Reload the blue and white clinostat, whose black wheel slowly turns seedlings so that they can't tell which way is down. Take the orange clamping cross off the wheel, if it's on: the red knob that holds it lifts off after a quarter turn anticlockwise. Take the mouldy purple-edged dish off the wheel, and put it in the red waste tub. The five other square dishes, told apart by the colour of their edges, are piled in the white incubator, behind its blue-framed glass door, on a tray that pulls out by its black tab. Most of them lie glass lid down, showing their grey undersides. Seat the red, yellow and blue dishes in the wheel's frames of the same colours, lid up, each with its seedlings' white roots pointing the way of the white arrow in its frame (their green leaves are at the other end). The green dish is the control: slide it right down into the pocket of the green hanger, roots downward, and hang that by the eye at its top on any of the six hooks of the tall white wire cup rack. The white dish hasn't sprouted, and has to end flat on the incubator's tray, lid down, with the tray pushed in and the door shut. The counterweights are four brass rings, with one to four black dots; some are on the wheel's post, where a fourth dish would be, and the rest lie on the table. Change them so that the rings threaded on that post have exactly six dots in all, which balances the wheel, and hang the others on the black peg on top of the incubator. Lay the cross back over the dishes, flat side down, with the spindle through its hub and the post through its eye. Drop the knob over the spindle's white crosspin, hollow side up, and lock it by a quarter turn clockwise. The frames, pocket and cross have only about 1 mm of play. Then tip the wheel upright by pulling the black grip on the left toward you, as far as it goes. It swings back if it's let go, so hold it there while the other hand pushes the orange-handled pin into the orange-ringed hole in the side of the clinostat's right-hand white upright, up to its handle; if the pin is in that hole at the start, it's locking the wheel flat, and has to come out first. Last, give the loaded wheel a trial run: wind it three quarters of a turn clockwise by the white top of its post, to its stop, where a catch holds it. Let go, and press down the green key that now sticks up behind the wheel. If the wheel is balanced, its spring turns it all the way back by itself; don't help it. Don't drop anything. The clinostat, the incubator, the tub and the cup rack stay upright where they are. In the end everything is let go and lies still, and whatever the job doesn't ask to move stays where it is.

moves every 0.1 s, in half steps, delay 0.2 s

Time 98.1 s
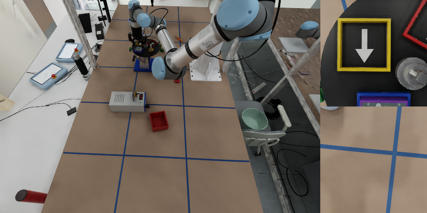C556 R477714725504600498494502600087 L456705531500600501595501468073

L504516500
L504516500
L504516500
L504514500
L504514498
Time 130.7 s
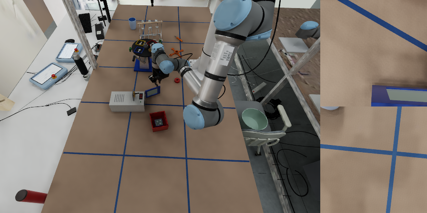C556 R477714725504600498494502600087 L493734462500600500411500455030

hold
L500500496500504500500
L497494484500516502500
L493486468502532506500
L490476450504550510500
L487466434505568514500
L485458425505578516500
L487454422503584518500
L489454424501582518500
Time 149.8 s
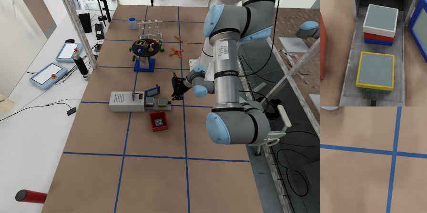C556 R477714725504600498494502600087 L521742433456590500491495600030

L471516475486508461500
L467506477488508454500
L465494481492508450500
L466482489498508450500
L466470495504508452500
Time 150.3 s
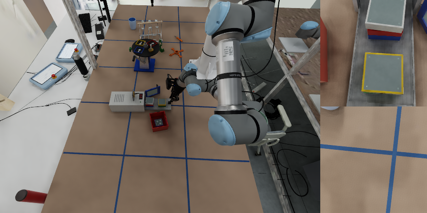C556 R477714725504600498494502600087 L517744430474596495495503600030

L468462501508508458500
L470460505508506464500
L478466505509506474500
L484478503505504484500
L492488500504502490500
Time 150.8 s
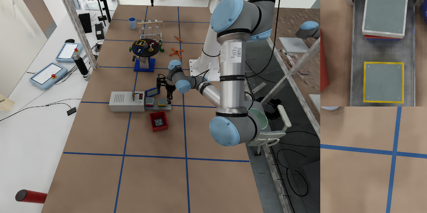C556 R477714725504600498494502600087 L512739430496600498499502600030

L496494498
hold
hold
hold
hold
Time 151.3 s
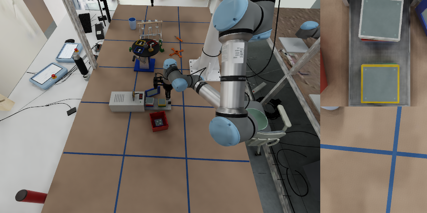C556 R477714725504600498494502600087 L511737430500600500500500600030

hold
hold
hold
L492510500500500500540
L484520501500500500540
L476526501500500500540
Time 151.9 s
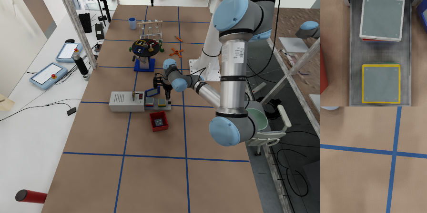C556 R477714725504600498494502600087 L511737430500600500500500600030

L478522503500500502540
L476524503500500502526
L474526503500500500510
L470530501
L474524501
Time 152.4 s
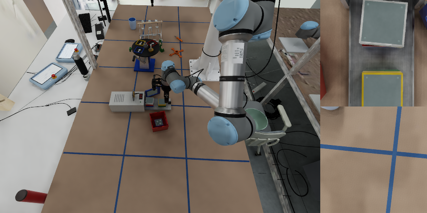C556 R477714725504600498494502600087 L508741430500600500500500600071

L474526501
L472526501
L470530503
L476524503
L482522503
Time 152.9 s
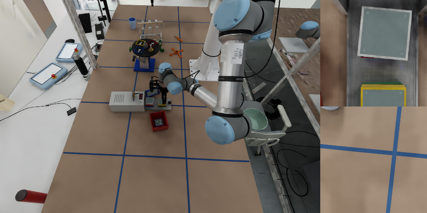C556 R477714725504600498494502600087 L504745430500600499500501600071

L490520502
L494518502
L496520502
L498520502
L500522502
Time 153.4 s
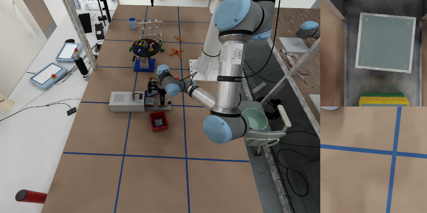C556 R477714725504600498494502600087 L502749430500600499500501600071

L502516502
L502512504
L502506504
L500502504
L500502504502500500460
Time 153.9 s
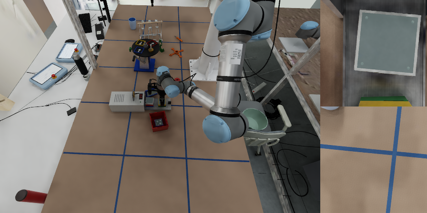C556 R477714725504600498494502600087 L502751430500600499500501600071

L500500502502500500460
L500500502502500500460
hold
L502500500500500500460
L502500498500500500460
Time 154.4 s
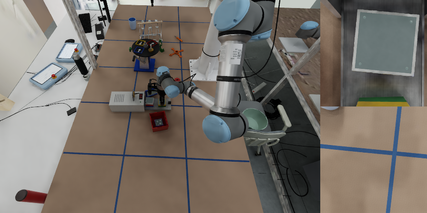C556 R477714725504600498494502600087 L502751430500600500500500600056

L500500498498500500460
hold
hold
hold
hold
L500488502
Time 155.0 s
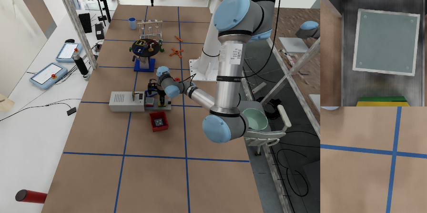C556 R477714725504600498494502600087 L502751430500600500500500600056

L500476502
L500470502
L500460502
L498456500
L498458500
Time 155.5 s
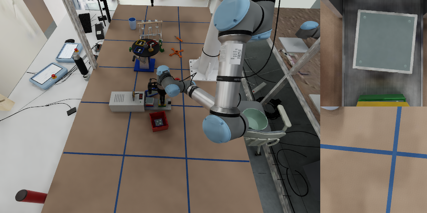C556 R477714725504600498494502600087 L502749430500600499500501600056

L498456500
L498454500
L498456500
L498466500
L498478500
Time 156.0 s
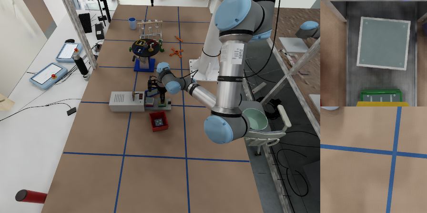C556 R477714725504600498494502600087 L502743430500600499500501600056

L498486500
L498492500
L498496500
L498496500
hold
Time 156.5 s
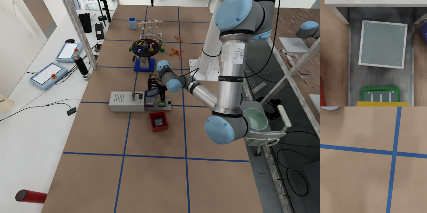C556 R477714725504600498494502600087 L502740430500600499500501600056

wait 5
L498500508502500502490
L493494526508504504490
L486484553518510509490
L480470587529516515490
L475454621539524520490
L474436651549530524490
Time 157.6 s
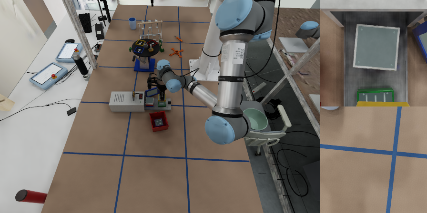C556 R477714725504600498494502600087 L501738434498600504502496600056

L477414677559534530490
L482390693567538533490
L492366700574542537490
L504344700578544539490
L518326691582544539490
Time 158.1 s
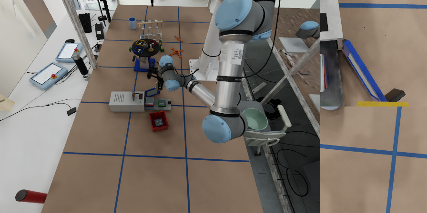C556 R477714725504600498494502600087 L497726459487593534522469593056

L534314677582544539490
L545308656582544537490
L556308634578542537490
L561316610573538533490
L564330585567534529490
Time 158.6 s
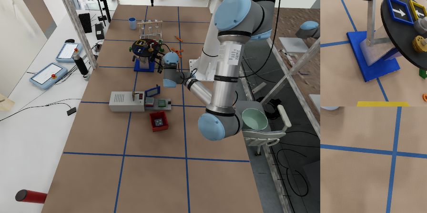C556 R477714725504600498494502600087 L500699486483567573549442565056

L559352564559530526490
L552378544547524520490
L539412528535518515490
L527444517522510509490
L516470509512506505490
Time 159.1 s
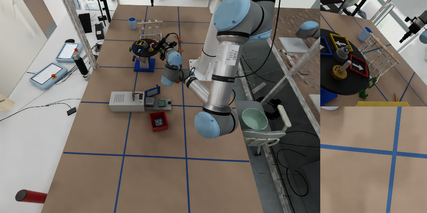C556 R477714725504600498494502600087 L509676497489538592566434536056

L508486506506502502490
L504494504
L502498504
hold
hold
